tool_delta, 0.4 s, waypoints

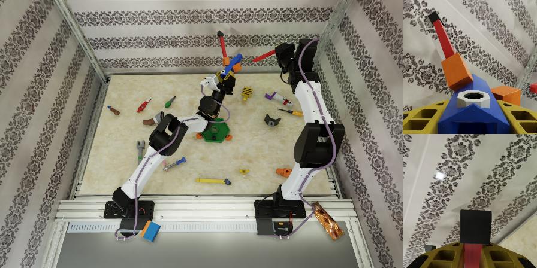R 302 629 735, -17 28 94, 45 87 -18, 12. L 96 733 713, 38 -43 82, 69 -46 -56, 38. Camera 966, -2 87 49, 100 2 0

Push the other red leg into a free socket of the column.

R494499500500501500488 L500500500500500500462
